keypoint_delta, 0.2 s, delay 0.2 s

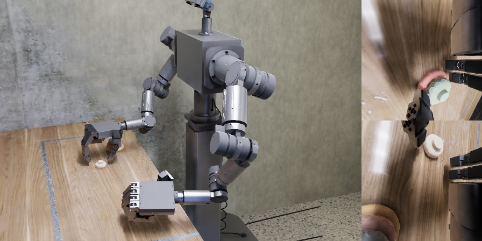R -371 844 1822, -3 99 -15, 96 -1 -29, 77, tips -105 -34 154, -148 -116 151, -123 -135 153, -51 -80 42, -35 -101 41. L -138 846 1376, -16 88 44, -73 20 -66, 58, tips -107 46 148, -135 118 145, -101 124 144, -47 84 39, -29 104 39. Base. Head 0 60. Camera 878, 0 34 94, 100 0 0

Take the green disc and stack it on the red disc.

R500503499505500498496500501t500501500i500500500m500500500r500500499l500500499 L500502500503499504495501498t500500500i500500501m500500498r500500500l500500500 B500500500 E500500
